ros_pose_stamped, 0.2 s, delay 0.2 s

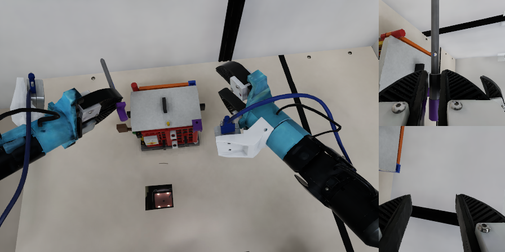R 400 -128 253, 88 40 -27, 23 14 96, 52. L 390 92 250, 60 -71 -36, 4 -43 90, 12. Camera 119 -21 686, 41 -5 -91, -13 -99 0
right_pose: {position: {x: 0.4004, y: -0.1281, z: 0.2533}, orientation: {x: 0.421, y: 0.677, z: 0.502, w: 0.335}}
right_gripper: {position: 0.0522}
left_pose: {position: {x: 0.3896, y: 0.0916, z: 0.2498}, orientation: {x: 0.805, y: 0.183, z: 0.259, w: 0.502}}
left_gripper: {position: 0.0124}

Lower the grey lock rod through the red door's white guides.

right_pose: {position: {x: 0.3840, y: -0.0700, z: 0.2630}, orientation: {x: 0.298, y: 0.718, z: 0.535, w: 0.330}}
right_gripper: {position: 0.0553}
left_pose: {position: {x: 0.3897, y: 0.0917, z: 0.2590}, orientation: {x: 0.801, y: 0.180, z: 0.264, w: 0.507}}
left_gripper: {position: 0.0000}
